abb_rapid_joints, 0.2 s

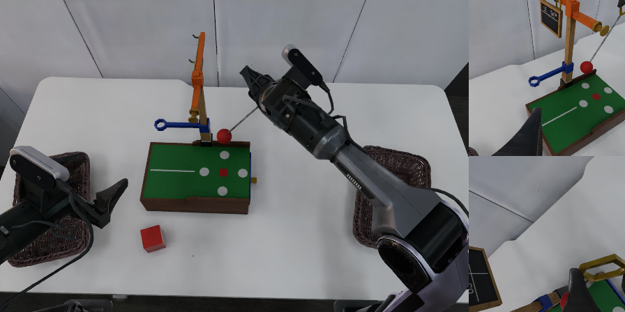R joints 39 102 -97 -33 58 93, 431 -99 323, 66 0 -75, -53 -72 -46, 37. L joints 13 40 -36 -56 50 67, 234 216 362, 78 -46 -43, -51 -86 -1, 91. Camera -20 -15 884, 48 -1 -88, -1 -100 1
T_ROB_R: MoveAbsJ [39.0,102.2,-96.8,-33.3,58.2,93.2], vmax, fine, tool0;
T_ROB_R: g_MoveTo 37.4;
T_ROB_L: MoveAbsJ [13.5,39.6,-36.0,-56.2,49.6,66.5], vmax, fine, tool0;
T_ROB_L: g_MoveTo 91.2;

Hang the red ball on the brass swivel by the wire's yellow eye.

T_ROB_R: MoveAbsJ [49.6,100.1,-94.7,-41.4,58.5,85.9], vmax, fine, tool0;
T_ROB_R: g_MoveTo 0.0;
T_ROB_L: MoveAbsJ [13.3,39.7,-36.2,-56.2,49.6,66.3], vmax, fine, tool0;
T_ROB_L: g_MoveTo 92.0;
